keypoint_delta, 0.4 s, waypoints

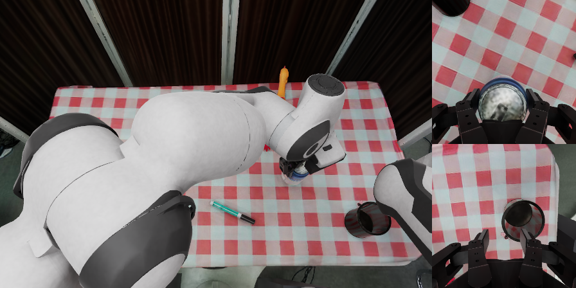R 421 721 161, 0 100 0, -6 0 -100, 44. L 228 784 258, 8 98 -19, -92 -1 -40, 62. Camera 899, -1 92 39, 100 1 0

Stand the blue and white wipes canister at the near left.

R500500500500500495500500504 L418468482539500516466499485
